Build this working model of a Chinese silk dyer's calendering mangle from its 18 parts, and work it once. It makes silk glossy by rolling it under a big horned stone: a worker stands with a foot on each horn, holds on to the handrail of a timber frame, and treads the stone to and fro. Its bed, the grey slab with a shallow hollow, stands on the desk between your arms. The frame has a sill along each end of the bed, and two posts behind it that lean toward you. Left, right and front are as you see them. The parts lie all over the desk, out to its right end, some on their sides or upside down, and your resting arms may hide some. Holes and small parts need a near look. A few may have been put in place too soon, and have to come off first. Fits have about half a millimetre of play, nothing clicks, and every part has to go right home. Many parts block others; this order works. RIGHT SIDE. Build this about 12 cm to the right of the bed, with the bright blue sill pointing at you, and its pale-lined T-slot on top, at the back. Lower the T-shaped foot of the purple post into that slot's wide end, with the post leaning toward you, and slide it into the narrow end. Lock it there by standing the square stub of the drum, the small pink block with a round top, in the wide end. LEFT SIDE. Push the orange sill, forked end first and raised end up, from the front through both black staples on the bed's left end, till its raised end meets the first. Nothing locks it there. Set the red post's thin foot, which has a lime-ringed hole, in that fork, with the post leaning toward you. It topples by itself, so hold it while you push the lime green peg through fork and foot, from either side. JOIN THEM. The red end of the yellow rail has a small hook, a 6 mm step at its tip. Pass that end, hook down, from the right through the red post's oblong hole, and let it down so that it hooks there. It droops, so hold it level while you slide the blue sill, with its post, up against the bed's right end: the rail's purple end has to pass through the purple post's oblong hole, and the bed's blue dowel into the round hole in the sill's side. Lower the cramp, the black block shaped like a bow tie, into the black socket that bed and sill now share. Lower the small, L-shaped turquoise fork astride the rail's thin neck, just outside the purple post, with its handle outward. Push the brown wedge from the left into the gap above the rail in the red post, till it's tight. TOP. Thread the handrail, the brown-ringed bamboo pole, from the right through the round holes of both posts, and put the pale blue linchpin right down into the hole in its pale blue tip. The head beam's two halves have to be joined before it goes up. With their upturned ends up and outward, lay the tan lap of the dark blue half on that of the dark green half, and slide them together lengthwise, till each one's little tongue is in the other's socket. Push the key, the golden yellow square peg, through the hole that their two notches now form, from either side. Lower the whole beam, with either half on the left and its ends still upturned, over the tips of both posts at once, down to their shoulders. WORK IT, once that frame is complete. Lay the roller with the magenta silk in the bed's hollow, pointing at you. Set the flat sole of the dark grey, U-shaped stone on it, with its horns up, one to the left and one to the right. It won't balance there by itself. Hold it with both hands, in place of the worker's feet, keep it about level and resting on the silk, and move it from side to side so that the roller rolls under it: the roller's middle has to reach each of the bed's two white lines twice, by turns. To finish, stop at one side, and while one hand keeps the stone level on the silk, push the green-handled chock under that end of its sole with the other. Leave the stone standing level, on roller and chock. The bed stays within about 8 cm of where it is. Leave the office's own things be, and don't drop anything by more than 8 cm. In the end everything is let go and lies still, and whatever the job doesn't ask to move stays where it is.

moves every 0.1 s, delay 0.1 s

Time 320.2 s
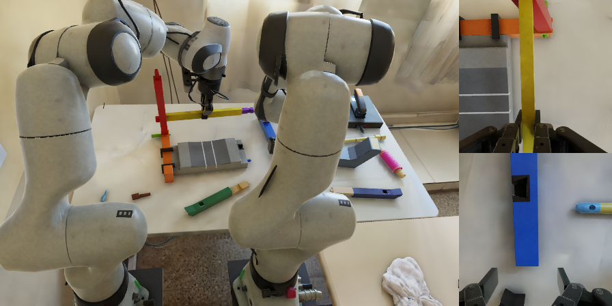C548 R567721446500600497597500523074e545567374 L493698475490599499482499598015e442584382

R497515506503500501500
R498513506503500501500
R498512505503501502500
R498512505503501502500
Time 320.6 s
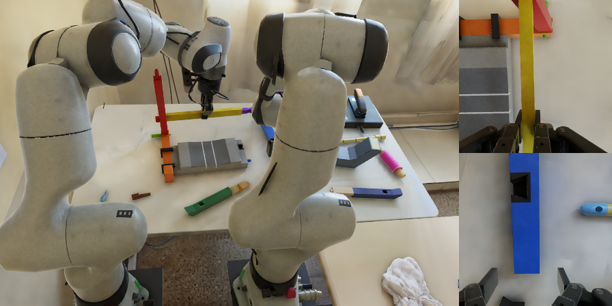C548 R567724447501600497597500524074e544569377 L493698475490599499482499598015e442584382

R498512505503501502500
R499509505
R499507505
R499504505
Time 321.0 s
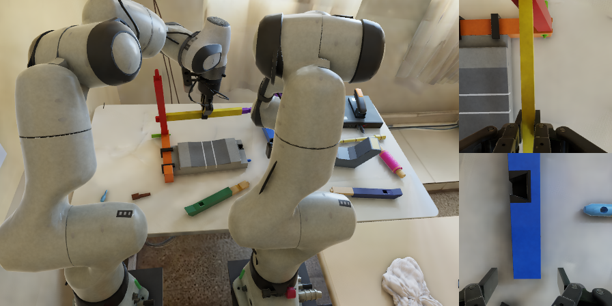C548 R566727447501600498597500524074e544570379 L493698475490599499482499598015e442584382

R499503505
R499503504
R499503504
R499503503
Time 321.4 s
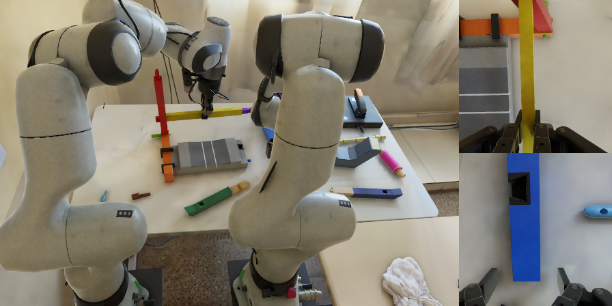C548 R566727448500600499597500524074e544571379 L493698475490599499482499598015e442584382

R500502501
hold
hold
hold
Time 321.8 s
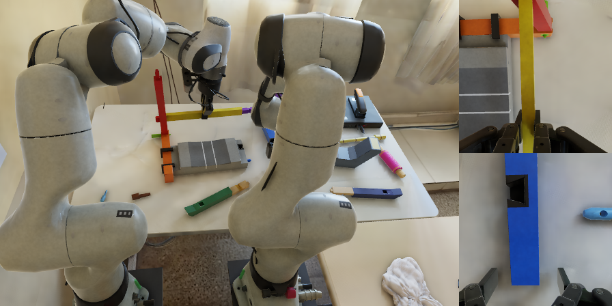C548 R566728448499600500597501523074e545571380 L493698475490599499482499598015e442584382

hold
R499499499500500500460
R499499499500500500460
R499499499500500500460
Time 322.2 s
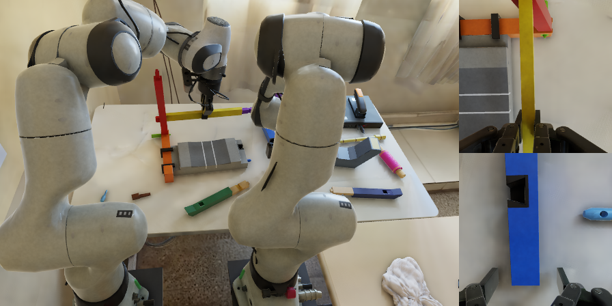C548 R566728448499600500597501523065e545571380 L493698475490599499482499598015e442584382

R499499499500500500460
R499499499500500500460
R499499499500500500469
R499499499500500500469
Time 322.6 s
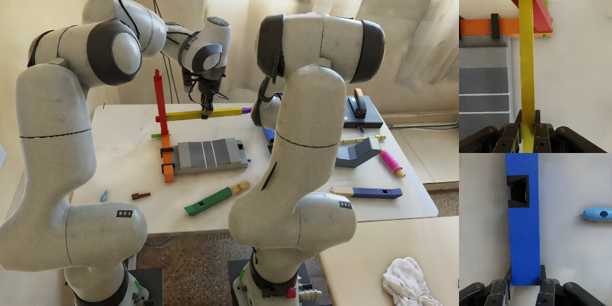C548 R566728448499600500597501523031e545571380 L493698475490599499482499598015e442584382

R499499499500500500469
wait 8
R499498497
R499497494500501500490
R499495488500503500490
R499493483500504500490
R492494482500504500490
R486496485500504500490
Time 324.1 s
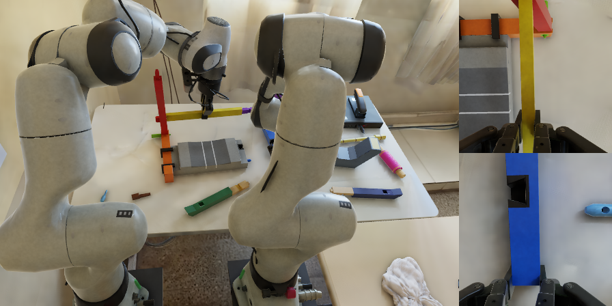C548 R566728446499600500597501523031e545570379 L493698475490599499482499598015e442584382

R481497489500504500490
R478497492
R477497493
R479497493
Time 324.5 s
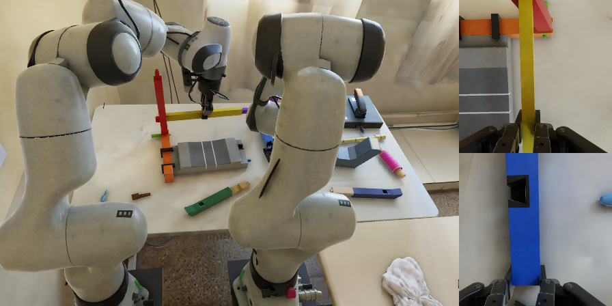C548 R561728444499600500598501521031e543569377 L493698475490599499482499598015e442584382

R481498494
R487497495
R489498496
R489498496
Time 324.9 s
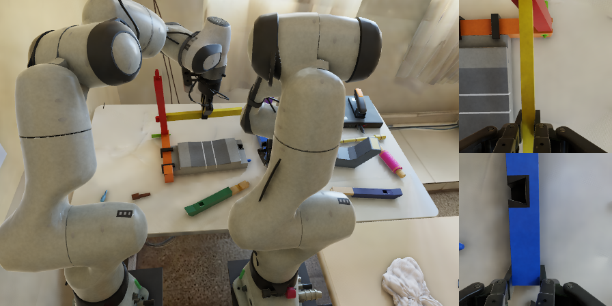C548 R557728443500600500598500521031e542569376 L493698475490599499482499598015e442584382

R488498496
R486498495
R486498495
R488498496
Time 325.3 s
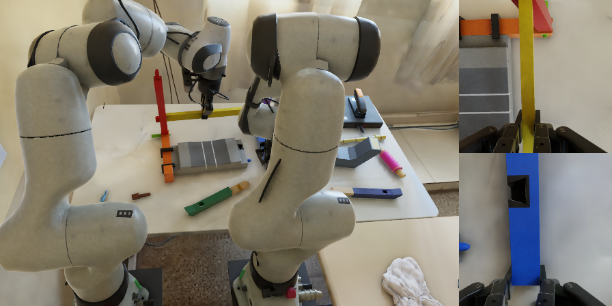C548 R555728442500600500598500520031e541569376 L493698475490599499482499598015e442584382

R491498496
R493498497
R494498497
R495498497
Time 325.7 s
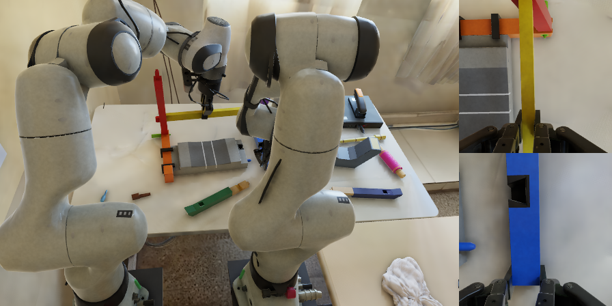C548 R554728442500600500598500520031e541568376 L493698475490599499482499598015e442584382

R495498497
R495498497
R497498498
R499498499
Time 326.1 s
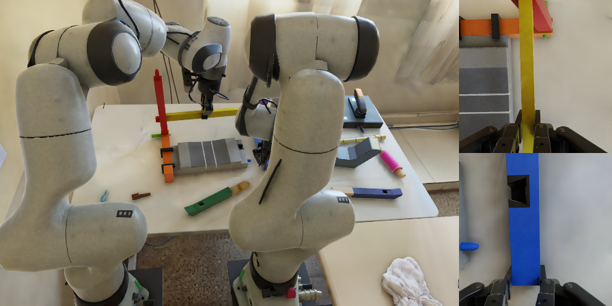C548 R553728441499600500598501519031e540568376 L493698475490599499482499598015e442584382

R500498500
R501498501
R502498501
R502498502
R502498502
R502498502
R502498502
R502498501
R502498501
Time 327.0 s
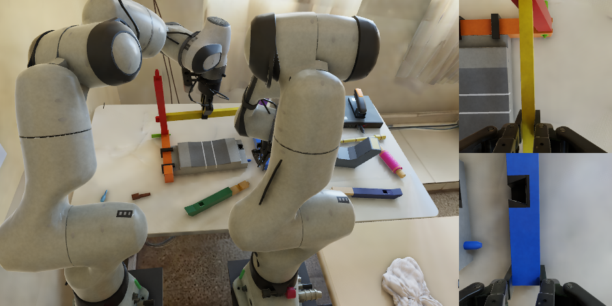C548 R552728441499600500598501519031e540568375 L493698475490599499482499598015e442584382

R502499501
R502500500
R503500500
R502500500
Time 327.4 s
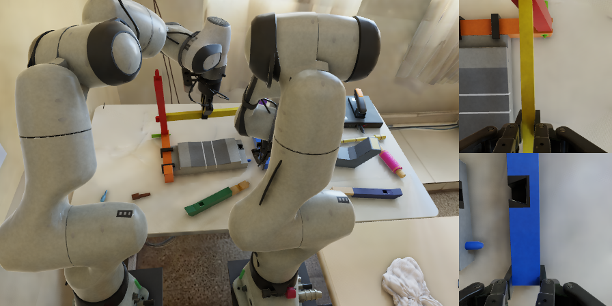C548 R552727441499600500598501519031e540568375 L493698475490599499482499598015e442584382

R502501500
hold
hold
L500501500
L500502500
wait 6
L500502500500500501490
L500502500
R499501501 L500502500
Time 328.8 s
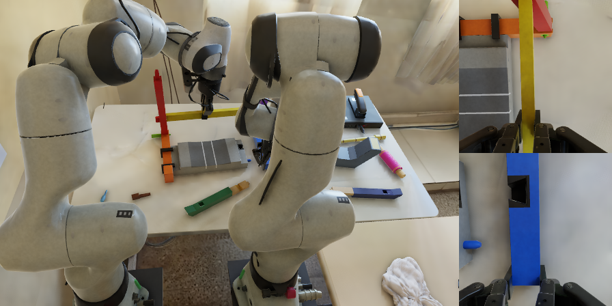C548 R552727441499600500598501519031e541568375 L493699475489599499482499598015e442584382

R498501500
R496501500
R494500500
R492500499
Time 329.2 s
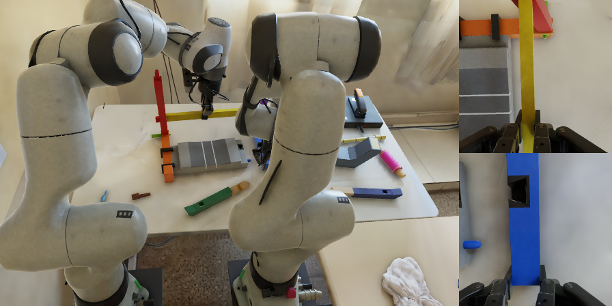C548 R552727441499600500598501519031e541568375 L493699475489599499483499598015e442584382

R489500499
R486500498
R484500498
R486500498
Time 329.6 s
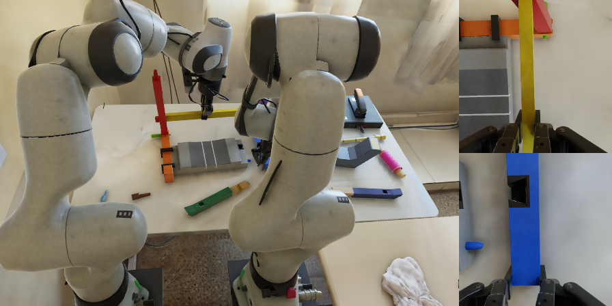C548 R551727441499600500598501518031e540568375 L492699475488599499483498598015e442584382

R485500497
R484500496
R485500496
R487500496
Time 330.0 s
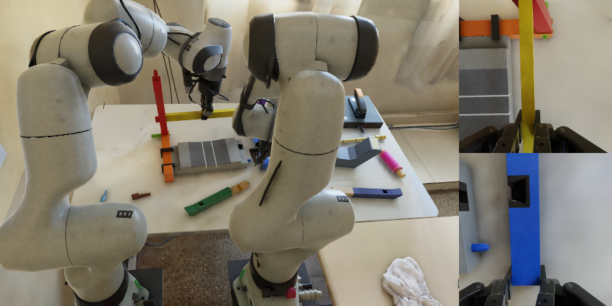C548 R550727441499600500599501517031e540568375 L492699475488599499482498598015e442584382

R489500496
R491500496
R491500496
R492500496
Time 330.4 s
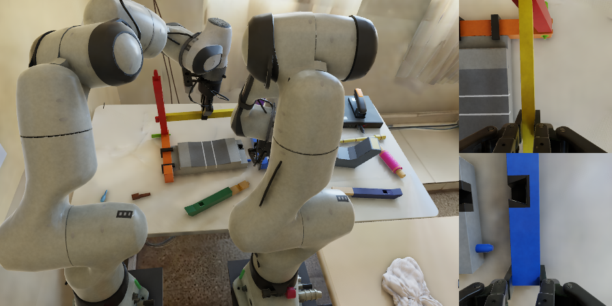C548 R548727441499600499598501517031e539568375 L492699475488599499482498598015e442584382

R494499497
R496499499
R497498500
R498498500
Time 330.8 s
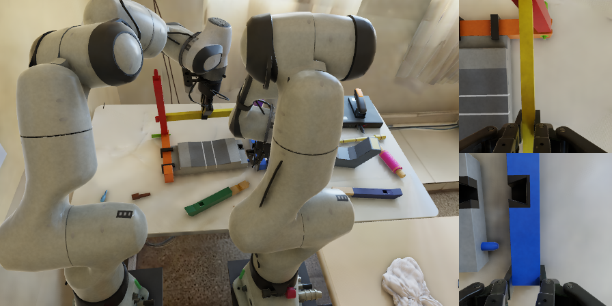C548 R547728440500600499598501518031e539568374 L492699475488599500482498598015e442584382

R498498500
R499498500
R499498500
hold
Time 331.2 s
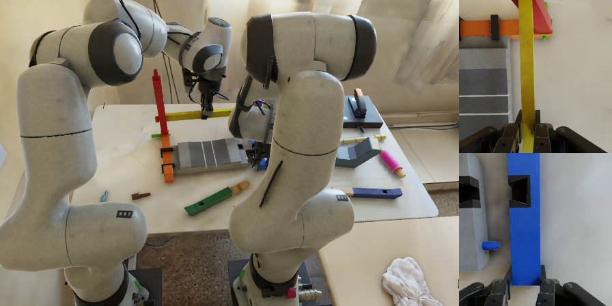C548 R547727440500600500598500518031e539568374 L492699475488599500482498598015e442584382

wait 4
L501500499
hold
R497501500
R494501499
R493501499
R491501499500498500490
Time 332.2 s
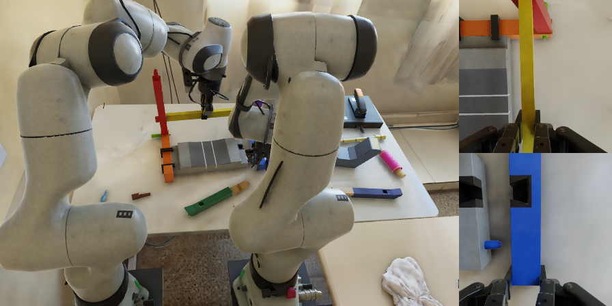C548 R546727440499600500598501519031e539567374 L492699475488599500482498598015e442584382

R490502499
R491502499
R493501499
R494501499
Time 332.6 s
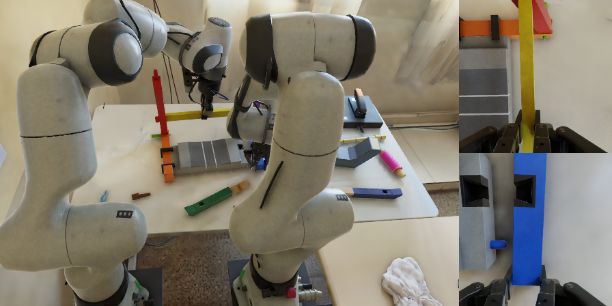C548 R545727440499600500598501520032e538567374 L492699475488599499482498598015e442584382

R494501499
R495501499
R495501499
R496501499
R496501500
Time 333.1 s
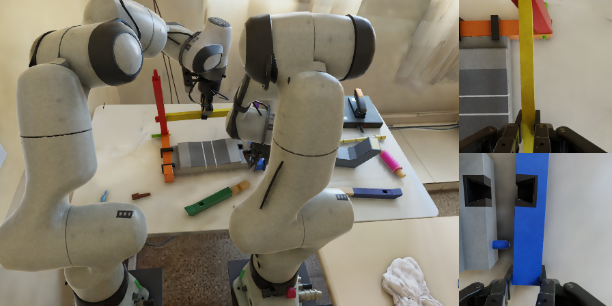C548 R544727440499600500598501521032e538567374 L492699475488599500482498598015e442584382

R497501500
R497501500 L502500500
R497501500 L504499501
R497501500 L504500501500500499521
R497501500 L504500501500500499521
R498501500 L504500501500500499521
L502499501500500499512
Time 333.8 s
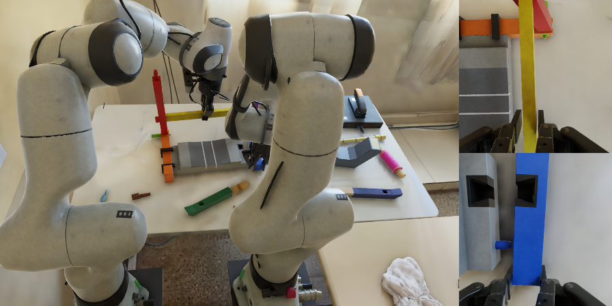C548 R543727439499600500598501521032e538567374 L493699475489599499483499598029e442585383

R505501500 L497497504
R506500501 L495496505
R506500501 L495496504
R506500501 L495497502
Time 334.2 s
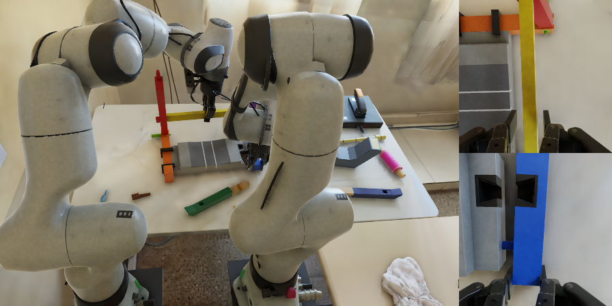C548 R542727439499600500597501522032e537567374 L494699475489599499483499598036e442585383

R506500501 L496499500
R506500501 L497499499
R506500501 L498499499
R506500501 L499499498
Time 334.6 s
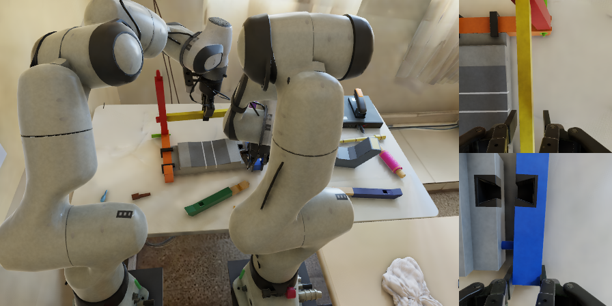C548 R542727439499600500598501522032e537567374 L493699476489599499482499598036e442585383

R504500501 L500499498
R502500501 L500499498
R501500500 L500499498
R500500500 L500499498
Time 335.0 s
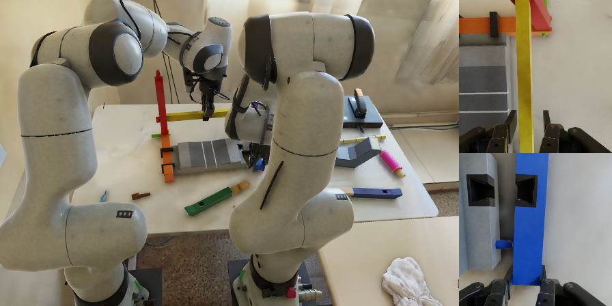C548 R543727439500600500598500521032e538567374 L493699476489599499482499598036e442585383

R499500500 L500499498
R499500500 L500499498
R499500500 L500499498
R499500500 L500499498
R499500500 L500499498
R499500500 L500499498
R499500500 L500499498
R499501500 L499499499
R499500500 L499499499
R499500500
R499501500
R499500500
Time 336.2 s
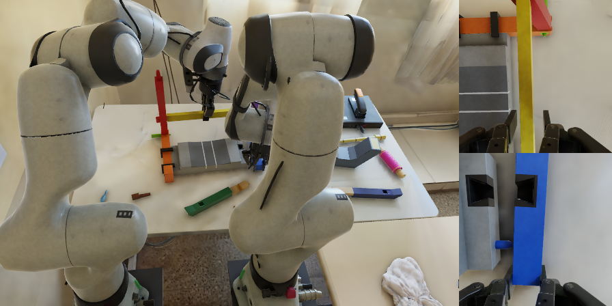C548 R543727439500600500598500520032e538567374 L493699475489599499482499598036e442585383

R499500500
R499500500
R499500500
R499500500
R499500500
R499500500500498500490 L501492500
R499500500500497500490 L503485500500500501500
R499500500500497500490 L502484500
R499500500500496500490 L502481500
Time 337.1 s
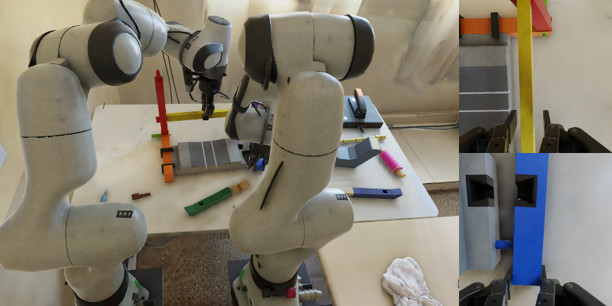C548 R543727439500600500598500520032e538567374 L493697476490599500482498598036e442584382

R499500500500496501490 L503482498
R499500500500495501490 L504483498
R500500500500496500490 L504485498
R501500500500497500490 L504487499
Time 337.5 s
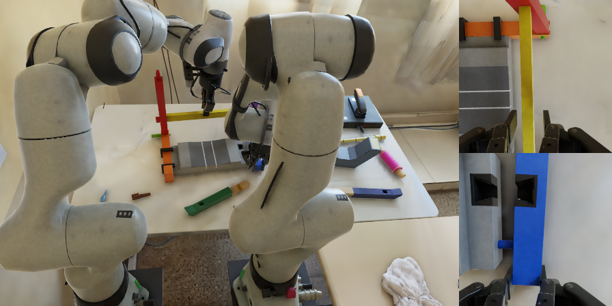C548 R543728439499600500597501523032e538567374 L494692476489599501482497598036e443582380

L504487500
L504488500
R500500500500498500490 L504487501
L503490501
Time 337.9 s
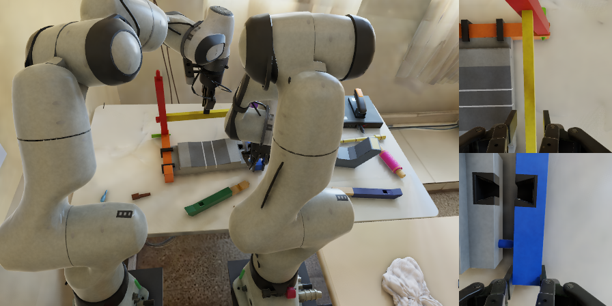C548 R543728439499600500597501525031e538567374 L494690475489599501482497598036e443581379

L503492502
L503495501
L503496501
L503497501
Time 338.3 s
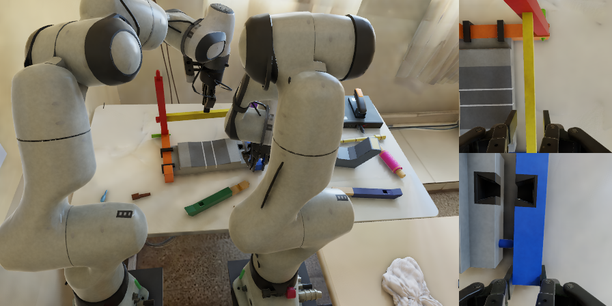C548 R543728439499600500597501526031e538567374 L494688475488599501482497598036e443580378

L503497501
L503497502
L503499503
L502502503
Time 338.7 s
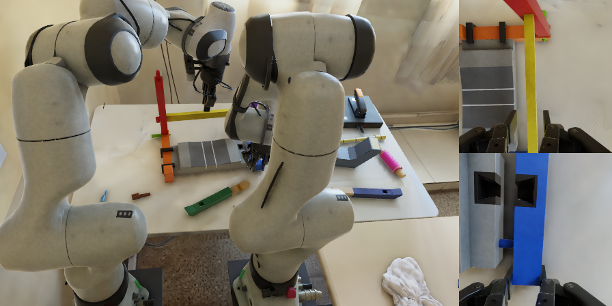C548 R543728439499600500597501526031e538567374 L494687475488599500482498598036e443580378

L502504502
L502505502
L502505502
L502504502
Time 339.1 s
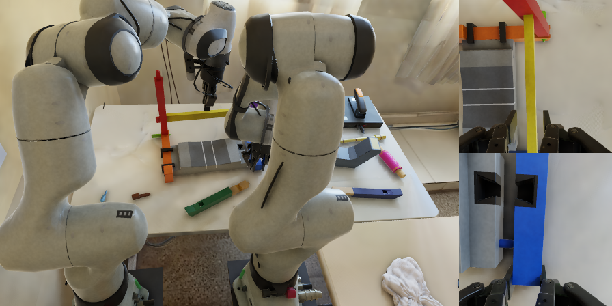C548 R543728439499600500597501526031e538567374 L494687475488599500482498598036e443581379

L502502502
hold
hold
hold
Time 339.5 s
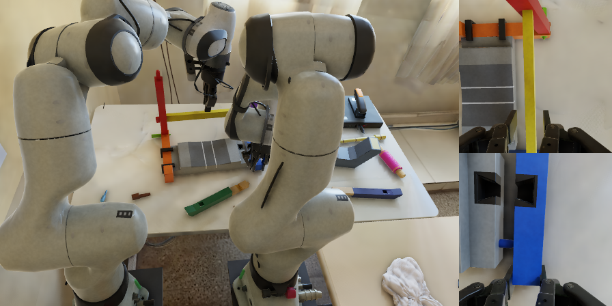C548 R543728439499600500597501526031e538567374 L495688476489599499482499598036e443582380

hold
L498499499
L498499499
L498499499
L498499499
L498499499
L498499499
L498499499
R499500500 L498499499
R498500500 L498499499
R495500499 L498499499
R492500498 L498499499
R488500498 L498499499
R485500497 L498499499
R483500496 L498499499
R483500496
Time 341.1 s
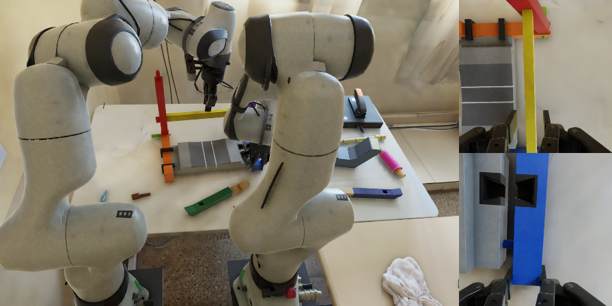C548 R542728439499600500596501527031e538567374 L495688476489599499482499598036e443582380

R482500496
R479500495
R476500494
R475500494
R475499494
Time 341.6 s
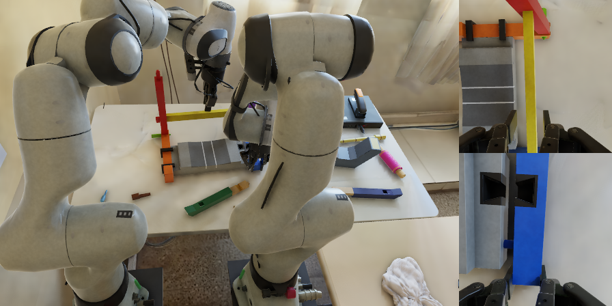C548 R541728439499600500596501526031e537567374 L495687475488599499482499598036e443581379

R476499495
R477499495
R477499495
R477499495
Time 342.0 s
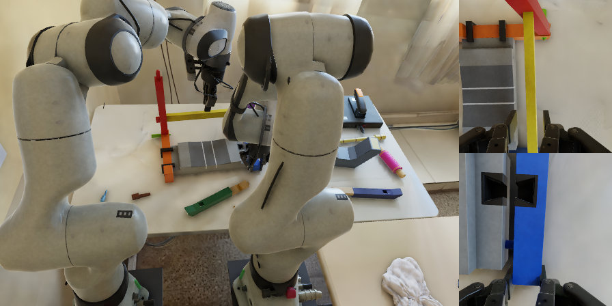C548 R540728439499600500596501526032e537567374 L495687475488599499482499598036e443581379

R483499496
R489499497
R489499497
R489499497
R491499497
R494499498
R497499499
R498499499
R498499499500500500521
